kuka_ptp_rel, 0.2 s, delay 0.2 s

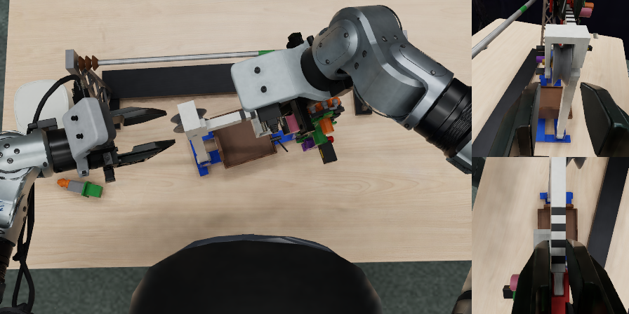R joints -81 -41 61 8 19 27 71, 283 -14 212, -14 47 -87, 95 30 0, 11. L joints -16 54 -14 6 -38 -5 -62, 257 112 198, 28 -92 -28, -95 -30 2, 32. Camera 109 20 821, 18 0 -98, 2 -100 0

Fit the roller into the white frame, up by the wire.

R: GRIP(0.0)
L: PTP_REL {A1 1.58, A2 1.98, A3 0.58, A4 -1.16, A5 0.42, A6 -0.15, A7 0.09}
L: GRIP(32.9)
